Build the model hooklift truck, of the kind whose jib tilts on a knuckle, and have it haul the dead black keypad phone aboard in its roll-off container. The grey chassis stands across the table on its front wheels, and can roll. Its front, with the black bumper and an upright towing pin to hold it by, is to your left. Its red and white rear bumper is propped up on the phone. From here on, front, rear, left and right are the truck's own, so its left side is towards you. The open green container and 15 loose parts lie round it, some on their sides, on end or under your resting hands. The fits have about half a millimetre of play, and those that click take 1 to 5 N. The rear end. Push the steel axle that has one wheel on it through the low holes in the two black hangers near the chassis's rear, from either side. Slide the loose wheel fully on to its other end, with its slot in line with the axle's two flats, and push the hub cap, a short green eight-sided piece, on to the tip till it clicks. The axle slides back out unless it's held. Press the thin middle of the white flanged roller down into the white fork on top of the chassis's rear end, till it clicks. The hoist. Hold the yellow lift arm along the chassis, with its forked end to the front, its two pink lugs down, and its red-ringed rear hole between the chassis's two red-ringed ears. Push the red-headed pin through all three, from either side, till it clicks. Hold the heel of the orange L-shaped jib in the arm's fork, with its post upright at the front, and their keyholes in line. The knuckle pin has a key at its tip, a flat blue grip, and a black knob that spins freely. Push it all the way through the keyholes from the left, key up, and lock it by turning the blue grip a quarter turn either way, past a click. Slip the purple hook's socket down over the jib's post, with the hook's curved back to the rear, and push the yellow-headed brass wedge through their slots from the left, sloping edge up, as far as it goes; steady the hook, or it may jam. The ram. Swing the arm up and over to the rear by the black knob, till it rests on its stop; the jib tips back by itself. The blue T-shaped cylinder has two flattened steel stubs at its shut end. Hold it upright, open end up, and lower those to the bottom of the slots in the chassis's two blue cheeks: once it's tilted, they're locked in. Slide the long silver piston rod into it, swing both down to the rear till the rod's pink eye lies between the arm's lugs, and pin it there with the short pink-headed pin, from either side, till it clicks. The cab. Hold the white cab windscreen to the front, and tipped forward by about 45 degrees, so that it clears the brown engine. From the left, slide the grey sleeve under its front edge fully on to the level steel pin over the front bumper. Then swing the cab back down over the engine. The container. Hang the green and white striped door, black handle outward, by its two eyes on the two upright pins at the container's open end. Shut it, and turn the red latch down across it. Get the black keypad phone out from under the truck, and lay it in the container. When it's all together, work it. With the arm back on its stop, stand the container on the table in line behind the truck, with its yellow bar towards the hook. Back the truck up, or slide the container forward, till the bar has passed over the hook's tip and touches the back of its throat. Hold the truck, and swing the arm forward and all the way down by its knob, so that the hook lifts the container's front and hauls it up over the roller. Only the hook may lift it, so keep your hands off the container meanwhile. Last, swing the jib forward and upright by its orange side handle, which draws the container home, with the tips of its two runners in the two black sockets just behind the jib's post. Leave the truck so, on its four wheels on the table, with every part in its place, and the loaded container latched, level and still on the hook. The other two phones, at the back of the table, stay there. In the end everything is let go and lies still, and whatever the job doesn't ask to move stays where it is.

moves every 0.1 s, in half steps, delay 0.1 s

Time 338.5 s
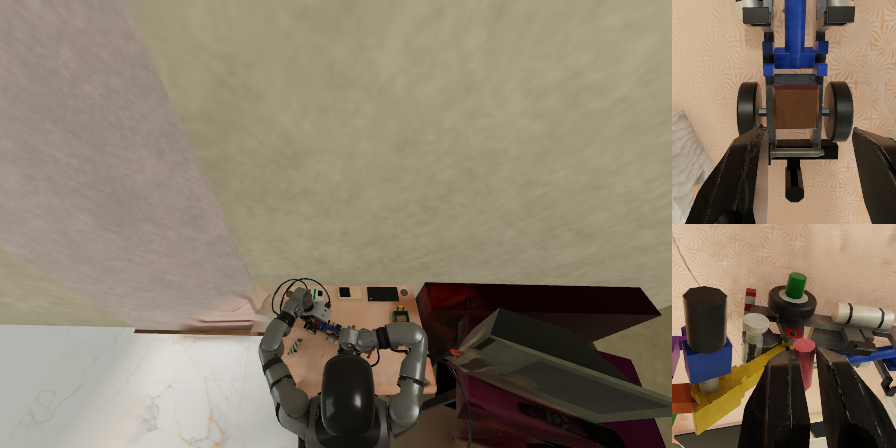C550 R514759317505599510405501531009e558699310 L484767345524597489458500409039e456714307

R501520496500528494492 L500490508e501482504
R504518501501516496492 L504494501
R506518502501506498492e491498502
R502520501e491498502
R502518501
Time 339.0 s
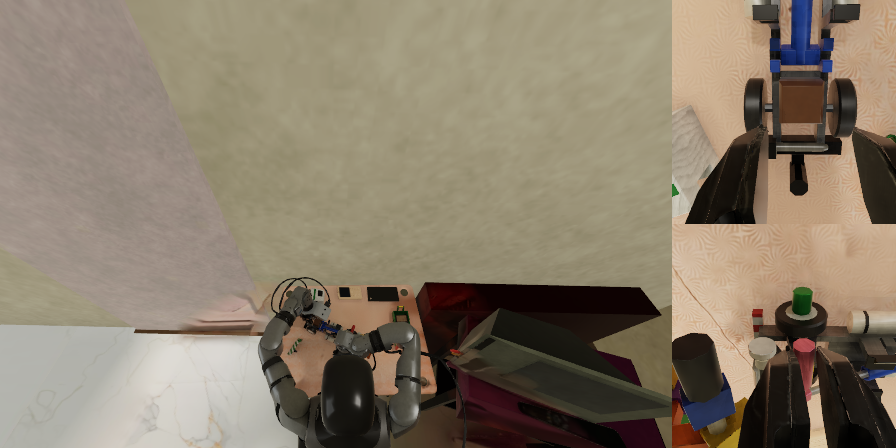C550 R514764317508599509408504539009e554702311 L485766345525596489459500409039e456713307

R500518500
R502518501
R502516501
R501510502
R499504502
